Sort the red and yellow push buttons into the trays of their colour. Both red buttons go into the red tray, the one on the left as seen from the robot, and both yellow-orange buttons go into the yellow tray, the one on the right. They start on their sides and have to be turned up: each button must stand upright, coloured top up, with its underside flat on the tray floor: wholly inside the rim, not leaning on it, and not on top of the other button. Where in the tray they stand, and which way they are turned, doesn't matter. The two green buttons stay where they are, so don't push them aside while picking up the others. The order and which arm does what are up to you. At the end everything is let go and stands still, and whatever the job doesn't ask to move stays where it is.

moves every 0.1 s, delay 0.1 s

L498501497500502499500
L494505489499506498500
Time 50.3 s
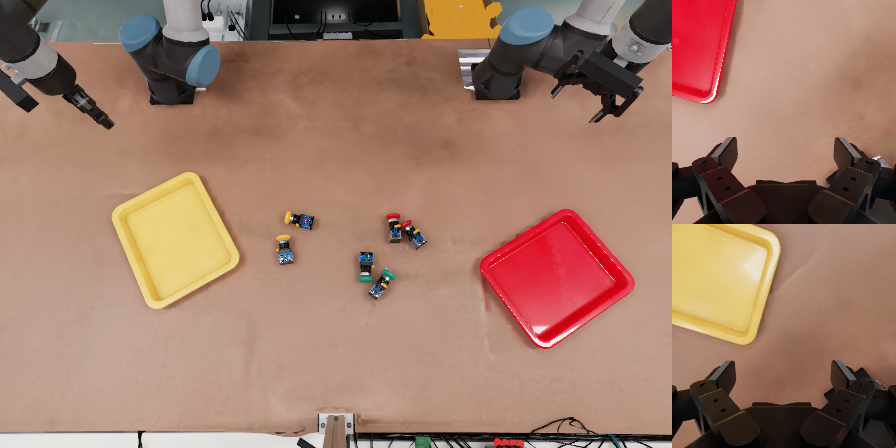C571 R365666378502600504424499565085 L625660375499600500427499568085

L487512477498514496500
L477520462497523493500
L465530448496532490500
L453539436496540487500
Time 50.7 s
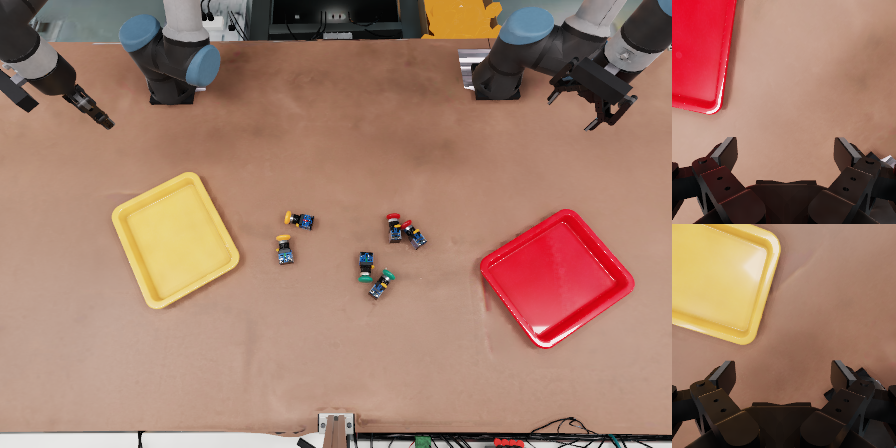C571 R365666378502600504424499565085 L623662372500600498432501573085

L441549428495548484500
L429558424495554481500
L418566423495559479500
L434553442497546483500
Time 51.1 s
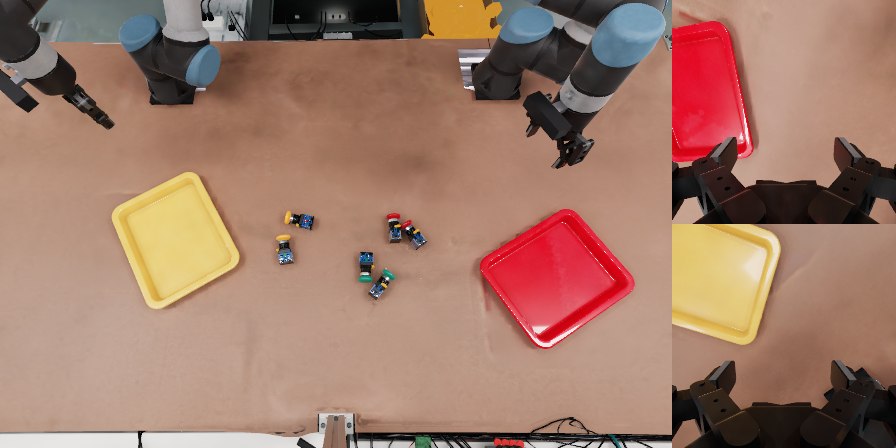C571 R365666378502600504424499565085 L609673353512599491467512594085

L428558447497548482500
L422563452497550481500
L412572454497554478500
L405578458497557476500
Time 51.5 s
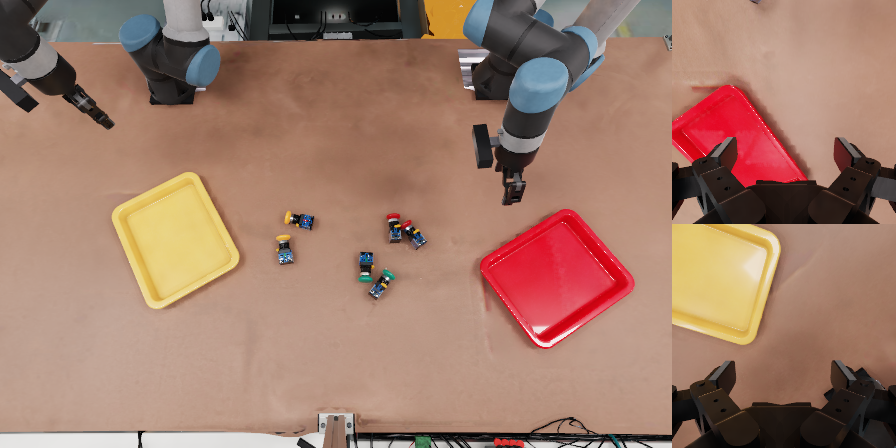C571 R365666378502600504424499565085 L591687339521596481511517598085

L426562471498544481500
L427562478498542480500
L431560484498540480500
L432561489498540480500
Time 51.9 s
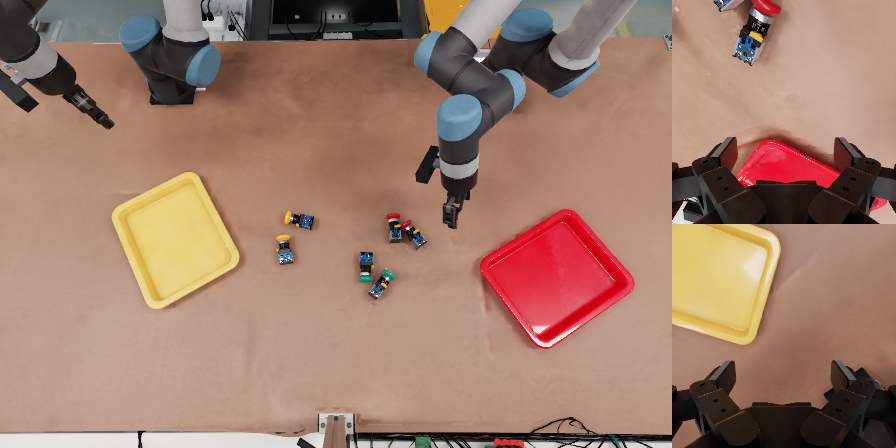C571 R365666378502600504424499565085 L571704331527591469552513584085

L436558493498537481500
L446550497498532483500
L460538499498524487500
L474525500499515491500
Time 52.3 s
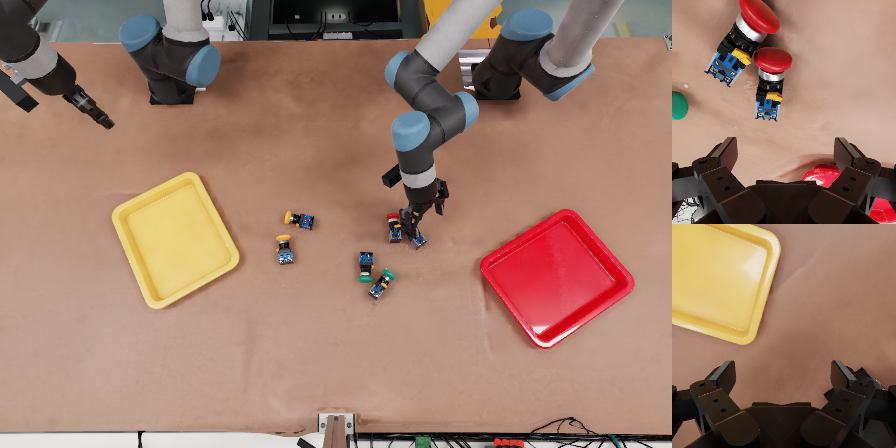C571 R365666378502600504424499565085 L556717329530586458577505564085

L485515500499509495500
L493509501500504497500
L497505501
L499504501
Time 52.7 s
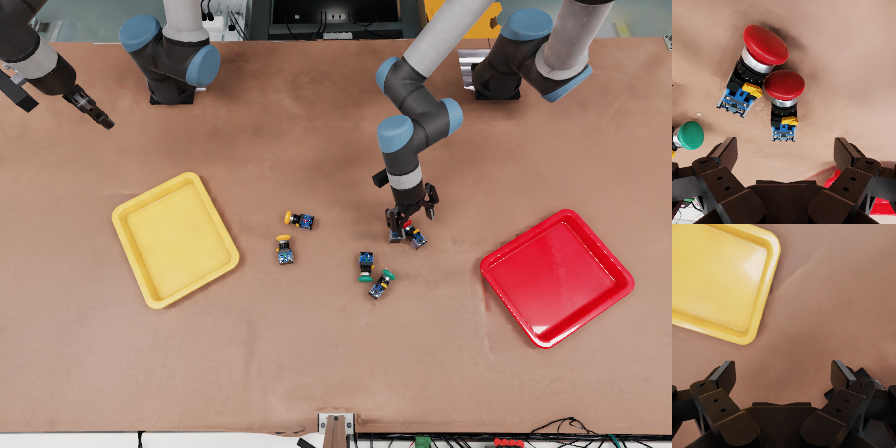C571 R365666378502600504424499565085 L551721328530584455583501556085

L500503501
L500502500
hold
hold
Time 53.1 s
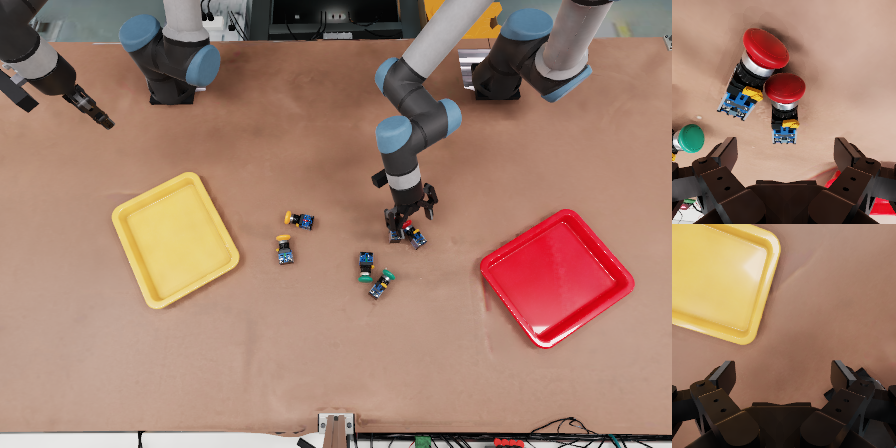C571 R365666378502600504424499565085 L551722329530584455583501556085

hold
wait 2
L501503498500501500460
L502507496500502500460
L503510495500502500460
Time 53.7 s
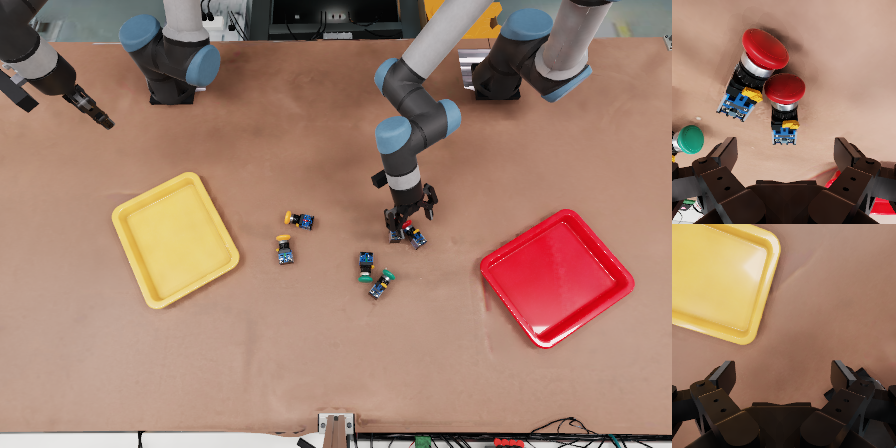C571 R365666378502600504424499565085 L551722328530584455583500556085

L505513494
L506515493500501500468
L506516493500501500482
L506516493
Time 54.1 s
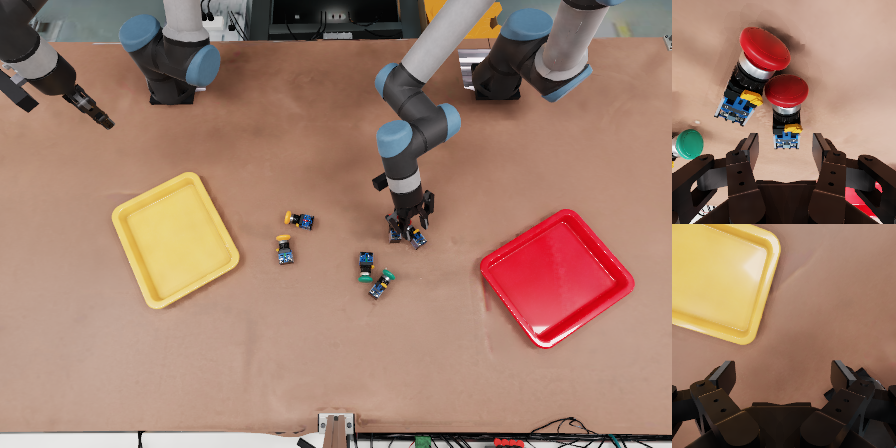C571 R365666378502600504424499565085 L551725327530584454584500554047

L506516493
L506516493
L507516494
L506515494
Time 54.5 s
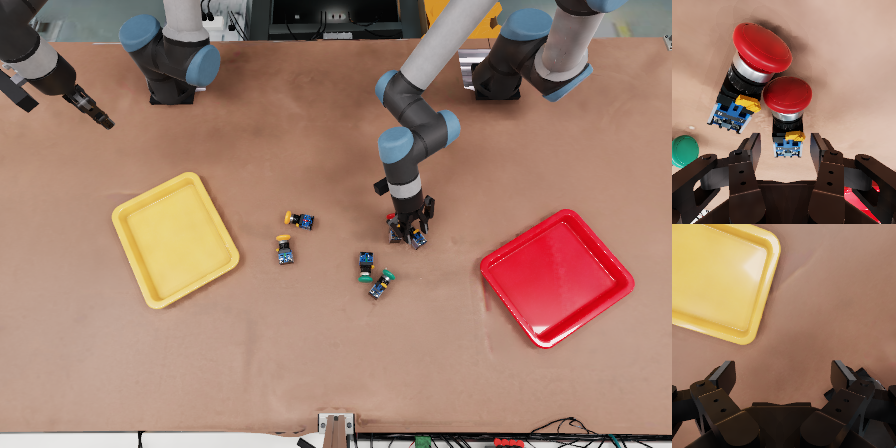C571 R365666378502600504424499565085 L552728325529584454584500554045

L506514495
L505512496500499500460
L505510497500499500460
L504507498500500500460
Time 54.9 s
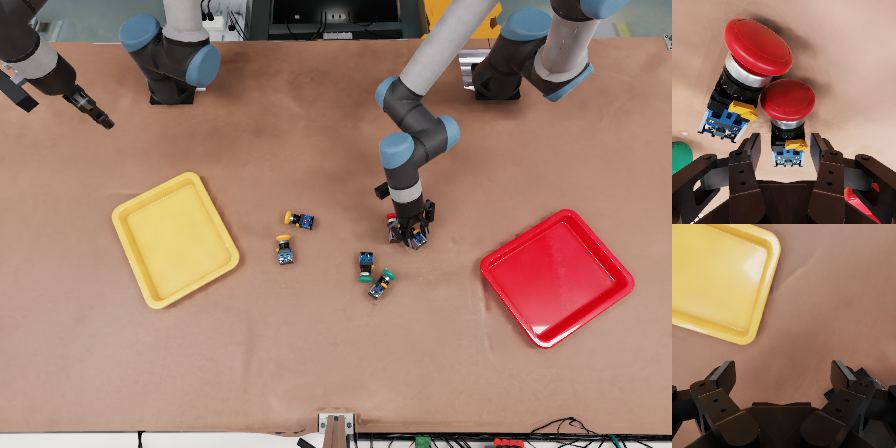C571 R365666378502600504424499565085 L553732324529584454584500554045

L503505498
L503503499500500500463
L503502500500500500471
L503500500500499500471
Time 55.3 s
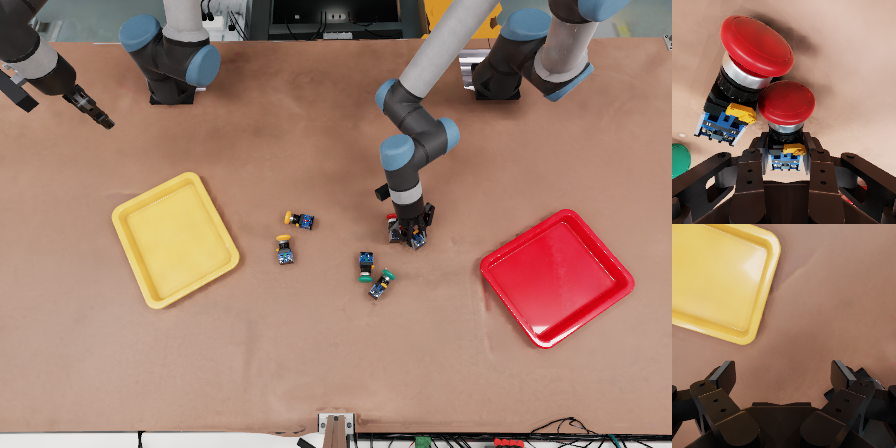C571 R365666378502600504424499565085 L553732323529584454584501554029

L503498501500499500471
L503486501
L503475501
L508459498499496503490
L513448495497493506490
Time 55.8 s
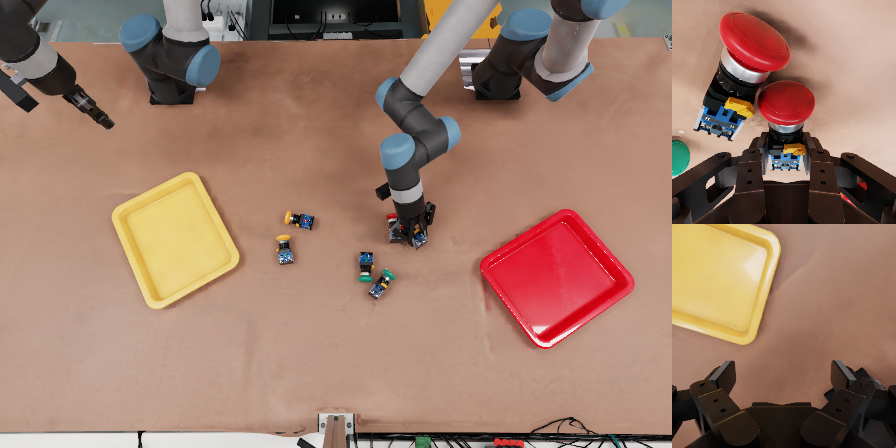C571 R365666378502600504424499565085 L553730324530584454584500554029

L524445489494487511490
L534446485491483515490
L542449482489479518490
L547452480488477519490
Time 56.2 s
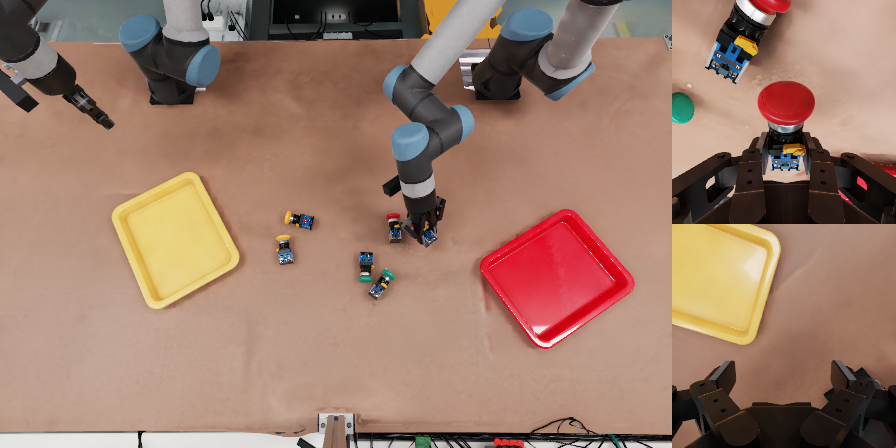C571 R365666378502600504424499565085 L557720322528584453580506560029

L550453479487476520490
L551454479487476521490
L550456480487476521490
L548458481487475521490
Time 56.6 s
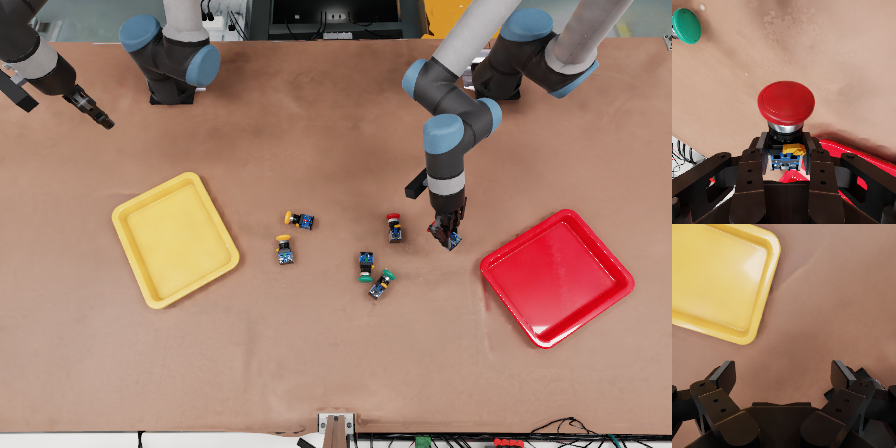C571 R365666378502600504424499565085 L569707316524583449563527573029

L536469486490481516490
L524479491493487511490
L514488496496493507490
L507493498498496504490
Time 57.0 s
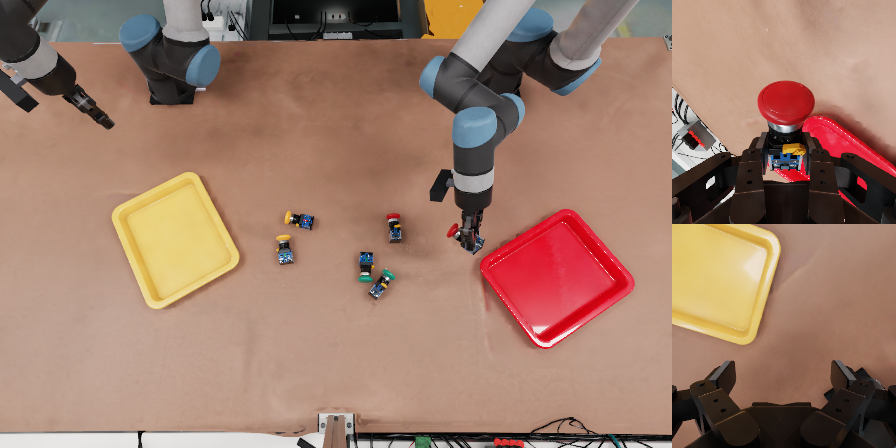C571 R365666378502600504424499565085 L578700312521581446545541579029

L504496500
L503497500
L502498500
hold
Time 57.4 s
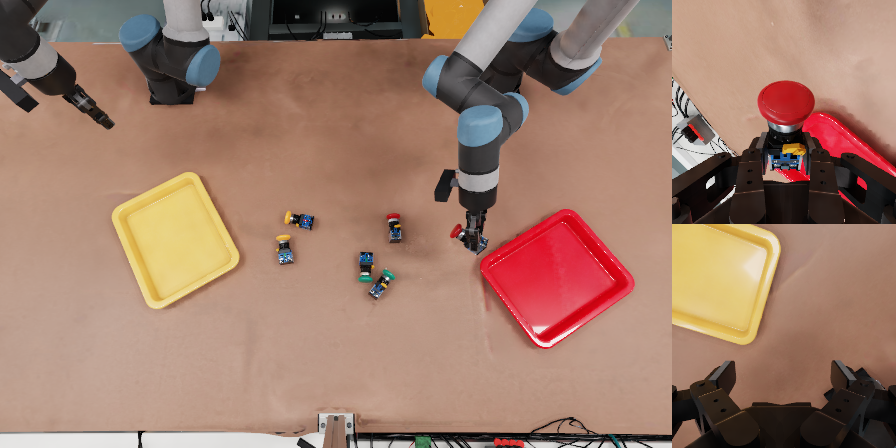C571 R365666378502600504424499565085 L579698312521581446542543580029

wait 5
L501502498499498501490
L504504495498494503490
L507507491496490506490
L511510487494485509490
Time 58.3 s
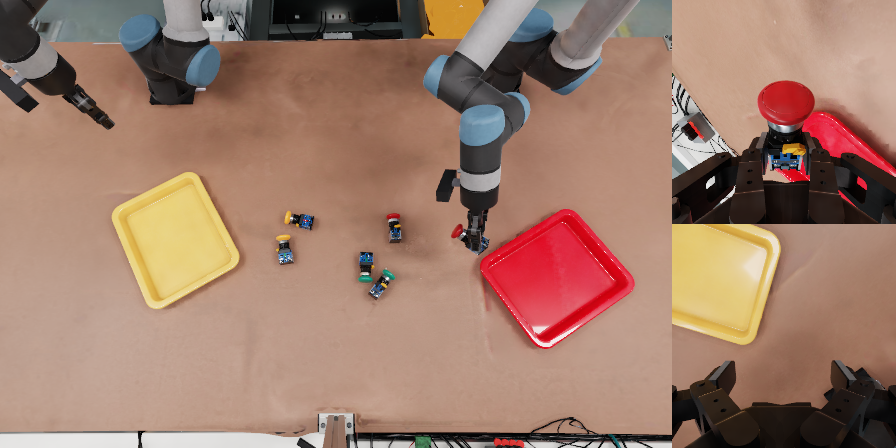C571 R365666378502600504424499565085 L580698312520581445541544580029

L514513483492480512490
L518515479490475515490
L522518477488471518490
L526520475486468520490
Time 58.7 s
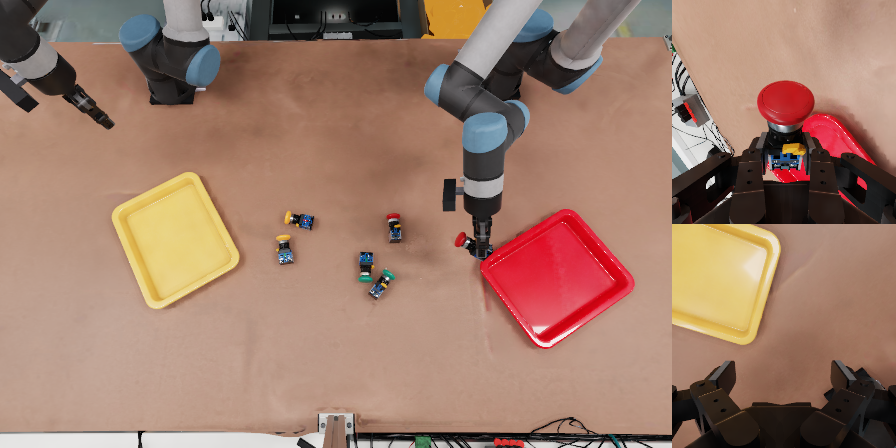C571 R365666378502600504424499565085 L583700308521580443523552582029

L529522473485465523490
L533523472484463525490
L537525472482461527490
L540526472481459528490
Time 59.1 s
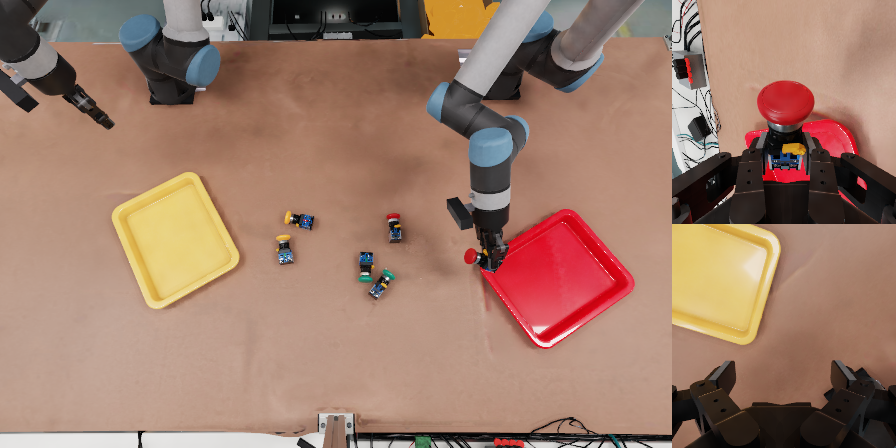C571 R365666378502600504424499565085 L589705301523577440489563577029

L544527474480458529490
L546527475479457530490
L549528477478457531490
L551528479478457532490
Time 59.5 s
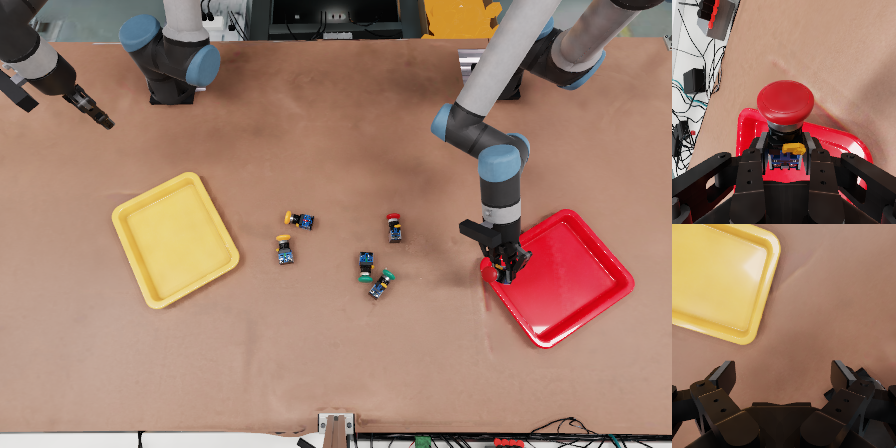C571 R365666378502600504424499565085 L599710295526572436449567555029

L552528481477458532490
L553527484477459532490
L553527487477460532490
L553526490477462531490
